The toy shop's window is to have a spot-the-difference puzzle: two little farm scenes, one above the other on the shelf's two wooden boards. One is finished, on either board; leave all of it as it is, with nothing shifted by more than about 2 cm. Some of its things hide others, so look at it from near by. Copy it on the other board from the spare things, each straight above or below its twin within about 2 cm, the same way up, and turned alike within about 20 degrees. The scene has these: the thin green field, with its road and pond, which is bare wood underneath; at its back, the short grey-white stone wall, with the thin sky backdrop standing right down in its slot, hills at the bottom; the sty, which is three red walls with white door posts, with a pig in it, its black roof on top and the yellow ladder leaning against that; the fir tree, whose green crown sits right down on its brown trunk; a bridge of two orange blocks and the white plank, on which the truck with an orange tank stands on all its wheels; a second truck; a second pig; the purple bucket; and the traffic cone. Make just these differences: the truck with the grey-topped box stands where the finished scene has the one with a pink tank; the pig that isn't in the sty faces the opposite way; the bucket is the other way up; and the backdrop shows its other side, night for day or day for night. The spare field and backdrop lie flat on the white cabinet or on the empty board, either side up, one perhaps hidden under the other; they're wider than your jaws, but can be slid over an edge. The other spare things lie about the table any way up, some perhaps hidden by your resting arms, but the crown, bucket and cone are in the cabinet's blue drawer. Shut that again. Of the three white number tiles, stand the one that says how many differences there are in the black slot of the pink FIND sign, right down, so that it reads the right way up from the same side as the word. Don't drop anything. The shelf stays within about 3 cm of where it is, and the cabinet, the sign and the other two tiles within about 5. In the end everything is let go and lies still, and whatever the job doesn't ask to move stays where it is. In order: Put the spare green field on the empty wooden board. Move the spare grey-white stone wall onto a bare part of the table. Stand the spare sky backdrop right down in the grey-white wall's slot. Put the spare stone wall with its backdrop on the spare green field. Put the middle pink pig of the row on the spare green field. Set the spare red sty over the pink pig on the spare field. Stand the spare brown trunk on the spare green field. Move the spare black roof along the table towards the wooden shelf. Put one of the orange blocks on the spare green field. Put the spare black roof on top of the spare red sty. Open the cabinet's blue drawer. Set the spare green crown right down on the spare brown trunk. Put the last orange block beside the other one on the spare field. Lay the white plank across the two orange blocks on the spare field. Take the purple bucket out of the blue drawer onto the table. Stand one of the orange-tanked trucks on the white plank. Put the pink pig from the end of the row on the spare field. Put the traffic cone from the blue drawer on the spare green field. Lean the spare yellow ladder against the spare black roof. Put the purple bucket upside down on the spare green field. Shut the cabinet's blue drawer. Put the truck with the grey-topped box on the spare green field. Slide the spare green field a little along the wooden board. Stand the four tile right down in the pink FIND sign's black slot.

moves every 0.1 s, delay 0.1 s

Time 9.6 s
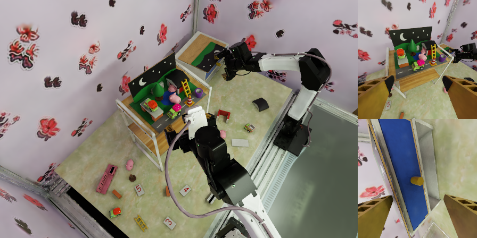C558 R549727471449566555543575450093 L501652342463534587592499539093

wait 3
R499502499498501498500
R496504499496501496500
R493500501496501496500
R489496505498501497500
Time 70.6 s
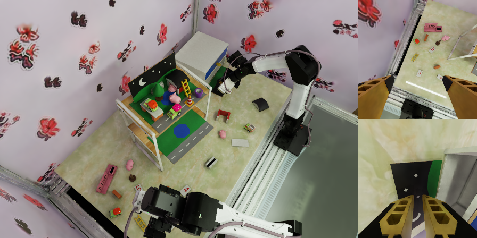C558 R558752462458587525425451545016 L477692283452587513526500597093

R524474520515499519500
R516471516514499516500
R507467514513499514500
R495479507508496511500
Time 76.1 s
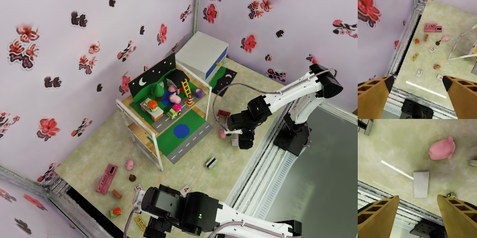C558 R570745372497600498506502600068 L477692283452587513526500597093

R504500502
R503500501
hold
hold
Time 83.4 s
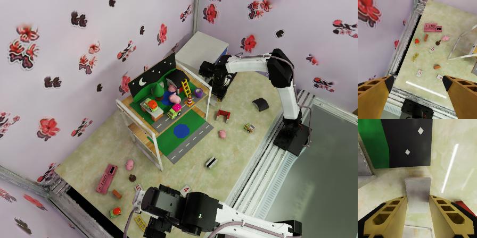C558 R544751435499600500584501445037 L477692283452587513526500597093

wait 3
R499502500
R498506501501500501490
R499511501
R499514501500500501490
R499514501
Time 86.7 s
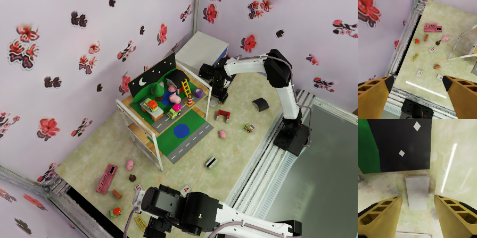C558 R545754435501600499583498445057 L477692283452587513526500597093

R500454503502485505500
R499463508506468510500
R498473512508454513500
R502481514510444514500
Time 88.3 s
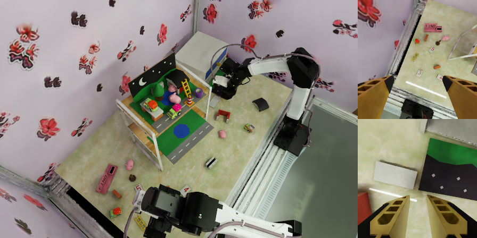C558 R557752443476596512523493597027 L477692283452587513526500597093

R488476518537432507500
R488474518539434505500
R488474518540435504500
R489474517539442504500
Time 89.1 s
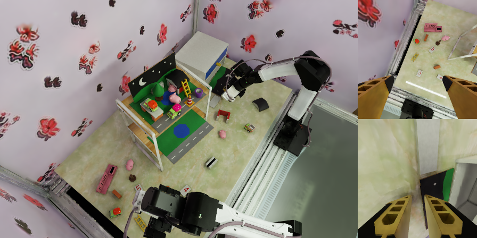C558 R562754448461589524428454553022 L477692283452587513526500597093

R486480508509491509500
R488488505505494508500
R491497502502496507500
R491497501502497506500
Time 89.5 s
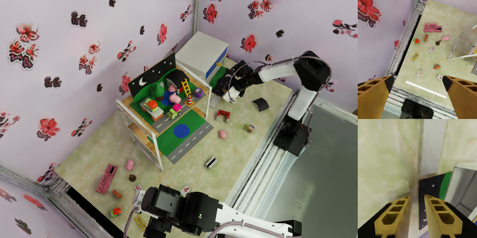C558 R561754448459587526425451544022 L477692283452587513526500597093

R491496502502497506500
R490492504502497506500
R490491504502497507500
R490491503502497506500
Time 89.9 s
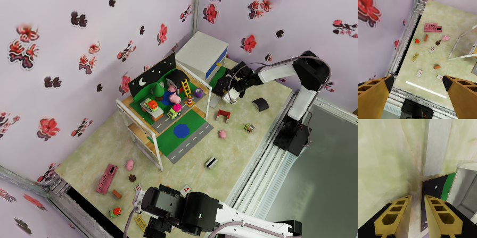C558 R561756448459588525424452544022 L477692283452587513526500597093

R490491503502497507500
R492492503502498506500
R494493502501498504500
R497494502
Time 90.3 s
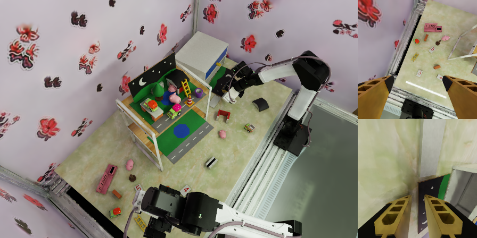C558 R560755448455586525426448542022 L477692283452587513526500597093

R498495501
R498496502
R499496502
R499496502
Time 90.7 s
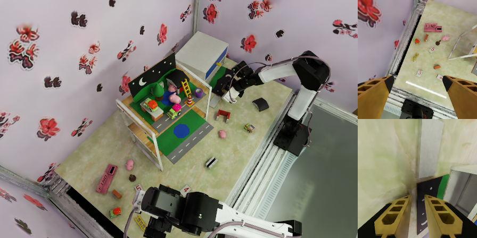C558 R559754448454585525426448542022 L477692283452587513526500597093

R499496502
R499496502
R499496502
R499496501
R499496501
R499496501
R499497501
R499498501
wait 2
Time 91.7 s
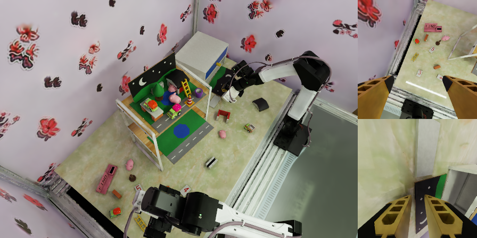C558 R559753449453585525426447541022 L477692283452587513526500597093

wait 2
R500501500
R499501501500500500500
R498503501
R499505501501500500500
R499507501
R498509501
R498511501
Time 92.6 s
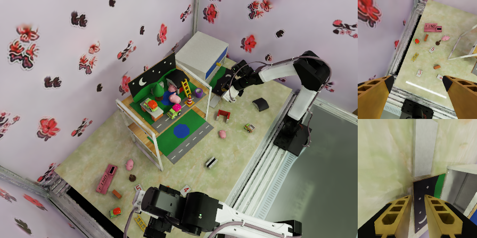C558 R558753449453584526426446541022 L477692283452587513526500597093

R499513501
R500515499
R502517498
R503517497
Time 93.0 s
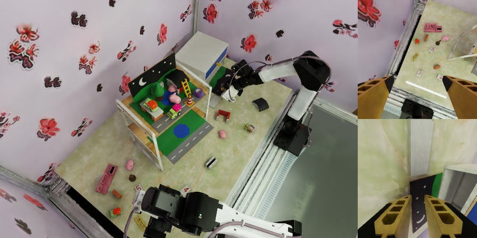C558 R557752450451583527427444540022 L477692283452587513526500597093

R503518496498500498500
R504518496498500497500
R504518495498500497500
R504518495498500497500
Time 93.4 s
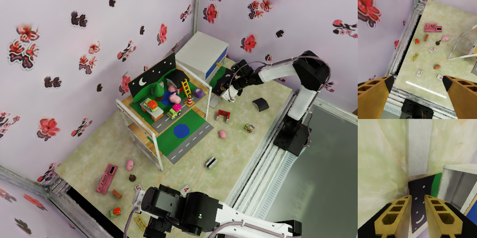C558 R557752450451583528428444540022 L477692283452587513526500597093

R504516495498500497500
R503509498
R502504500
R502504499
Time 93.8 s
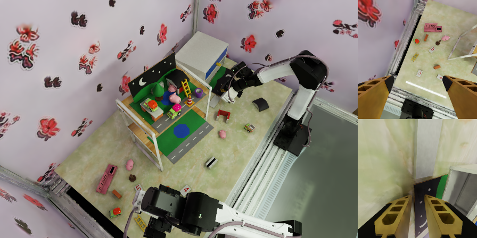C558 R558756450452584526427445541022 L477692283452587513526500597093

R502504498
R503504498
R500500500500500500500
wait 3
R498498501
R496497503501500501500
R494495504
R493494505
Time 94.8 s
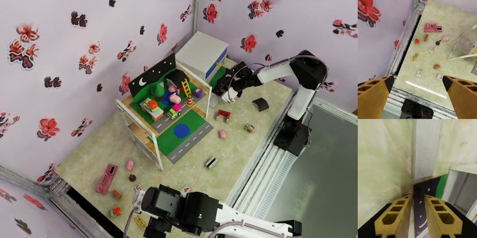C558 R557756450452583527427445540022 L477692283452587513526500597093

R491494506
R490494507
R489494506
R490495505
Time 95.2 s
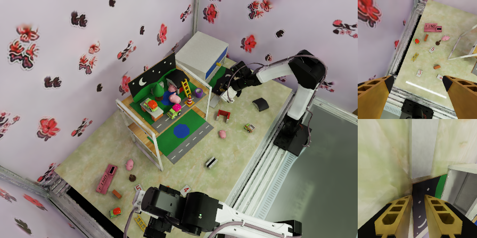C558 R556756451452583527427444540022 L477692283452587513526500597093

R492496503
R493498502
R496499500499500500500
R497500500
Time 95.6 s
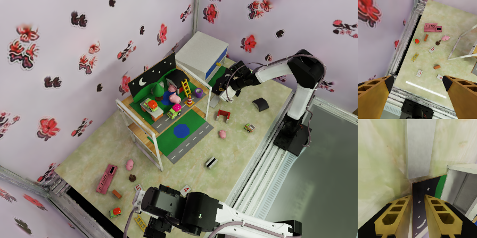C558 R555755452452583528427444540022 L477692283452587513526500597093

R497500500
R497500499
R497500499
R497500500
R497500500
R497500500
R497500500
R497500499
R497500499
R496500500
R496500500
R496500500
R496500500
R495500501
R494500501
R494500501
R494500501
R495496502500500500500
R496492503502499501500
R496490503
R496488502
R496486502
R496484503
R496482503
R495480503501500501500
R493477504
R490475506
R487474506502500503500
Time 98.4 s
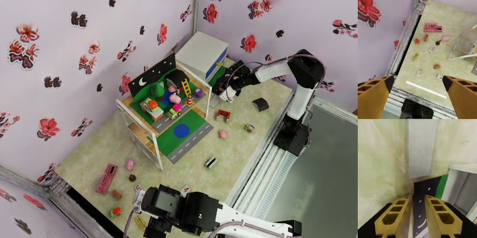C558 R556755452453584527426446541022 L477692283452587513526500597093

R485475505503500504500
R486481502502500504500
R487486499502501504500
R485485500502501504500
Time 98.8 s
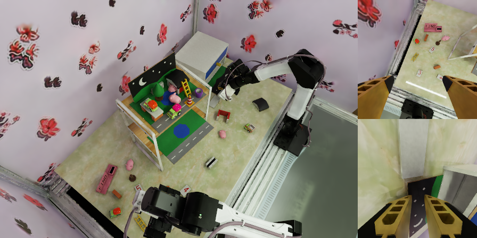C558 R554753452453584527426445540022 L477692283452587513526500597093

R484485501502501504500
R483485502502501504500
R482485503502502504500
R481485504502501504500
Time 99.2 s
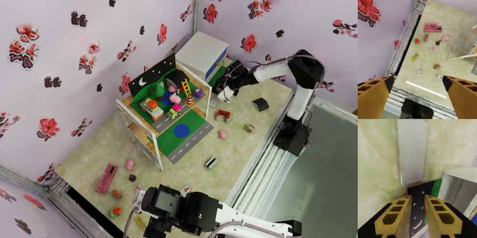C558 R552753450453584527426446539022 L477692283452587513526500597093

R481485504502501504500
R482490505501501504500
R483493505501501503500
R484494505501501503500
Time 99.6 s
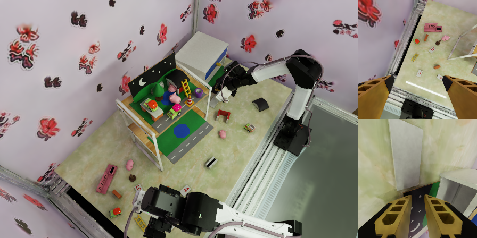C558 R550754450453584527426446539022 L477692283452587513526500597093

R484492507502501504500
R485494507502501504500
R487495506501501504500
R488497505
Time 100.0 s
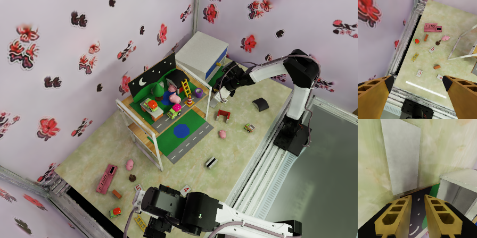C558 R548755451453584528426445539022 L477692283452587513526500597093

R490498504
R490499503499501502500
R490497503
R490496503
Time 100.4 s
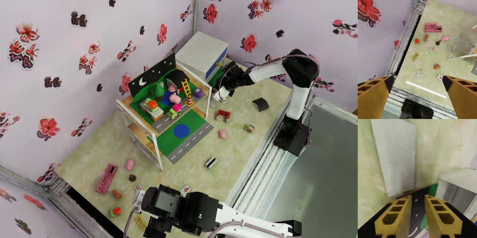C558 R547755451452583528427444539022 L477692283452587513526500597093

R492496502
R493496501
R493497501
R493496501
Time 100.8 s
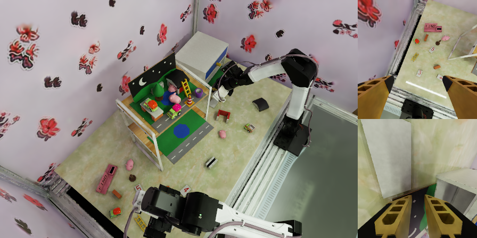C558 R546755452452583529427444539022 L477692283452587513526500597093

R500500500500500500500
R500500500
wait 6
R502492503500501500500
R504483506500502501500
R508482504498502497500
R512481500495502494500
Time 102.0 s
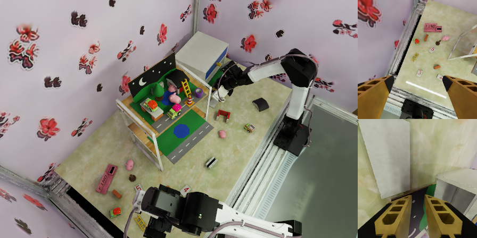C558 R546755452452583528427444539022 L477692283452587513526500597093

R518486499492504488512
R522492498489504484512
R524492499488505482516
R525494499486506481510
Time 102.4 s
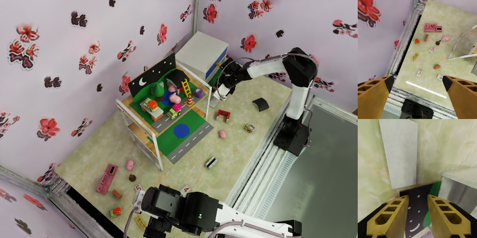C558 R549753452462590523422456544035 L477692283452587513526500597093

R523496500487506482506
R519495502489506484500
R513494503492505489500
R508494503495504494500
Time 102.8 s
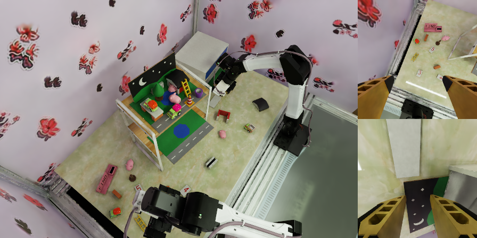C558 R552752454476596516419472551043 L477692283452587513526500597093

R507495501497503496500
R505494501498502498500
R504499499498502498500
R503505497498501498500
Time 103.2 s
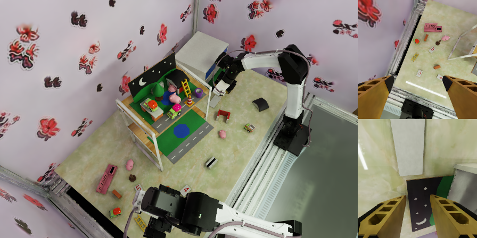C558 R554753453480597513418476552043 L477692283452587513526500597093

R503505497
R503503498
R502500498
R502499498
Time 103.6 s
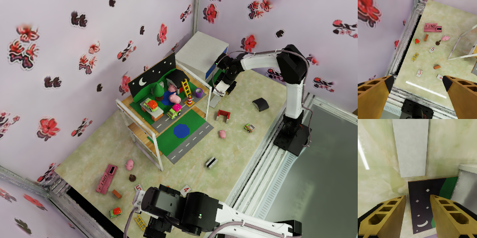C558 R554755453482598512418478552043 L477692283452587513526500597093

R502499498
R502499498
R501499498
R501499499
R502499499
R502499499
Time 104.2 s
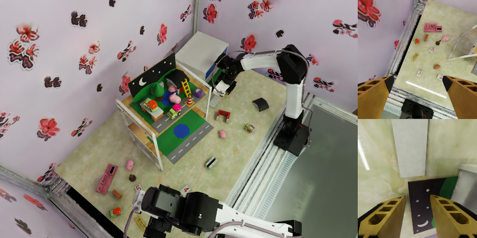C558 R554755453482598512418478553043 L477692283452587513526500597093

R501499498
R501499499
hold
hold
hold
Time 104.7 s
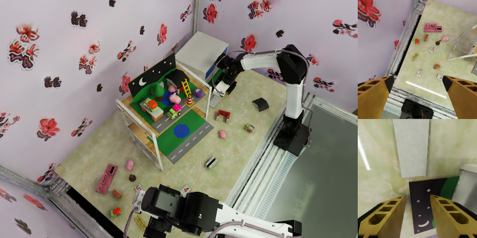C558 R554755453482598512418479553043 L477692283452587513526500597093

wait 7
R499498500
hold
hold
R499500501
R498500501
R498502502
R497504502501500501500
R497505503
R497507503
R498508503
R498508502
R499508501
R499509501
R499509501
R499509501
R500509501
R500508500
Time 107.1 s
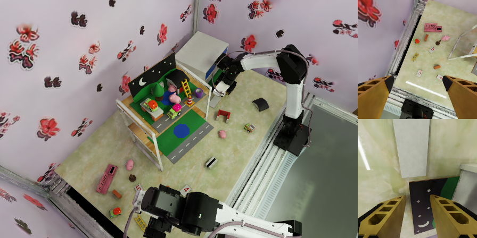C558 R554755453482598512418478553043 L477692283452587513526500597093

R500505500
R500500500
hold
R500499500
R500498500
R501497500
R501496499
R501495499
R501495499
R501494499
R501493499
R500491499
R500490499
R500489499
R501490500
R499490501
R498490501
R496490502
R495489503
R495489504
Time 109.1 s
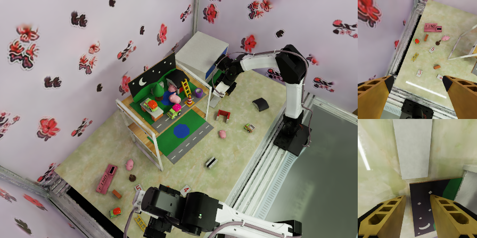C558 R554756453482598512418479553043 L477692283452587513526500597093

R495490504
R495492504
R495493504501500501500
R494493505
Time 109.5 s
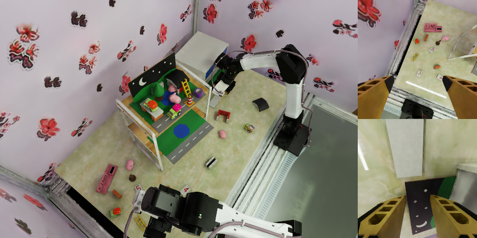C558 R553755454481597513418477553043 L477692283452587513526500597093

R494493506502500502500
R492492507503500503500
R490492509503500504500
R491492508503500503500
R492492507503500503500
R492493506502500503500
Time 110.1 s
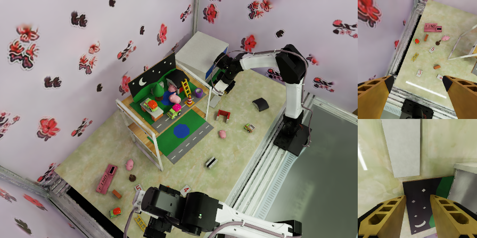C558 R552754454480597514419476553043 L477692283452587513526500597093

R493493506502500503500
R493493506502500502500
R493493505
R494493505
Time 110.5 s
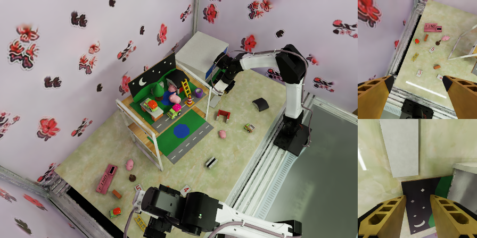C558 R552754455479597514419475553043 L477692283452587513526500597093

R497496503
R499498502
hold
hold
hold
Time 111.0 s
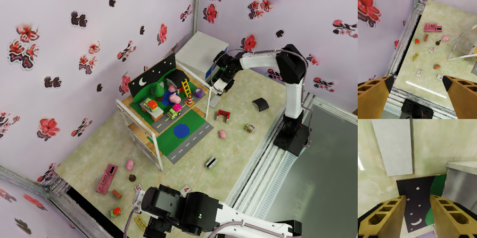C558 R550753456478596516419473552043 L477692283452587513526500597093

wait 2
R512503490497501497500
R523506480494501493500
R526507477493501492500
R528505477493501492500
R517504487496501496500
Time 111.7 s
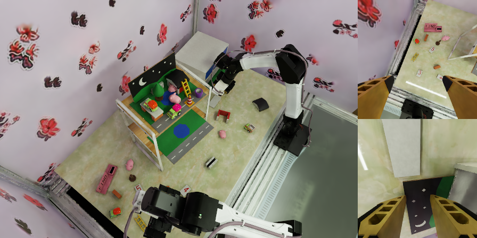C558 R553755454482597513418478553043 L477692283452587513526500597093

R507505495499501500500
R502504497
R501505497
R501505497
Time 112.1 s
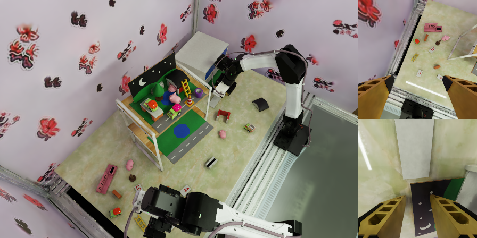C558 R555756452484598511418480554043 L477692283452587513526500597093

R501505498
R498501501500501501500
R494497504501501503500
R494497504501501503500
R495498504
R497499501
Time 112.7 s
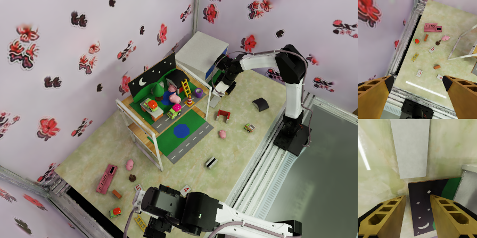C558 R554756453482598512418479553043 L477692283452587513526500597093

R498500500
hold
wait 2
R499501499
R499502499
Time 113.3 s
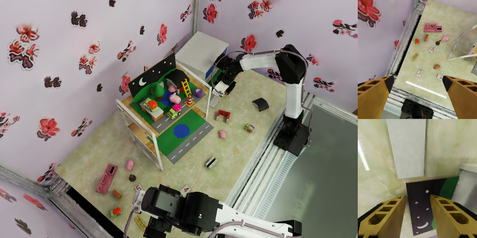C558 R554756454482597513419478554043 L477692283452587513526500597093

R499503499
R500503499
R498501500500500501500
R497500501501500502500
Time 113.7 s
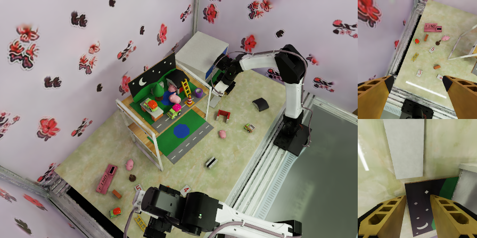C558 R553756454481597513419477554043 L477692283452587513526500597093

R495499503502500503500
R492498505503499504500
R493498505503499504500
R490497507504499505500
R488496509505499506500
R488496509504499506500
R488496509504499506500
R488496509504499506500
R488496509504499506500
R488496509504499506500
R489496509504499505500
R489496508504499505500
R489496508504500505500
R489496508504500505500
R486492511505500507500
R483487515507500508500
R482486515507500508500
R481484516507500509500
R481483516507500509500
R481481516508500509500
R481480516507500509500
R481479516507500508500
R482477516507500508500
R482476516507500508500
R482475515507500508500
R482475515507500508500
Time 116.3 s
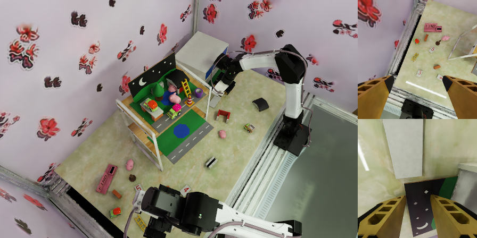C558 R553755454481597513419478554044 L477692283452587513526500597093

R483478514507500508500
R485481513506500507500
R486483512506500507500
R486483512506500507500
R486483512506500507500
R486483512506500507500
R486483512506500507500
R486483512506500507500
R486484511506500507500
R486484511506500507500
R486484512506500507500
R486482512506500507500
R486480512506500507500
R486478512506500507500
R486476512506500507500
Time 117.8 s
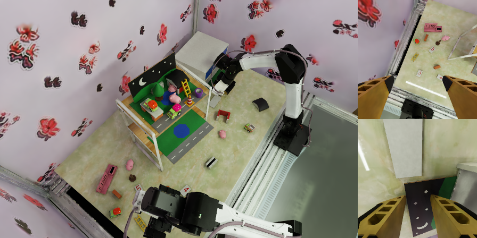C558 R553755454482598513419478554044 L477692283452587513526500597093

R486474512506500507500
R486473512506500507500
R486473512506500507500
R485473512506500507500
